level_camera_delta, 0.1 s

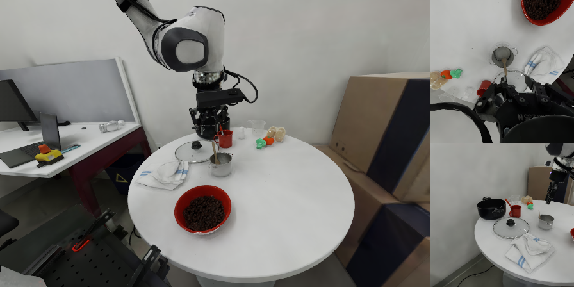R -38 202 524, -9 97 21, -94 -1 -33, 52. Camera 399, -3 44 90, 100 7 0

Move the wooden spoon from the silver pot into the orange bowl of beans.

R512521515502492500501
